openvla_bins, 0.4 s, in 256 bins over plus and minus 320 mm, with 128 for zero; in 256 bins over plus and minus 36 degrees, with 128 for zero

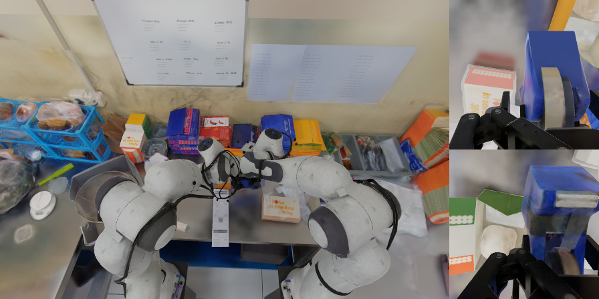R 122 140 1209, -18 58 79, 13 81 -57, 61. L 80 143 1197, 45 49 75, -10 -81 58, 88. Camera 1230, -1 -57 -82

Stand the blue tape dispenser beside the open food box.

128 128 128 128 128 128 60 128 128 128 128 128 128 255
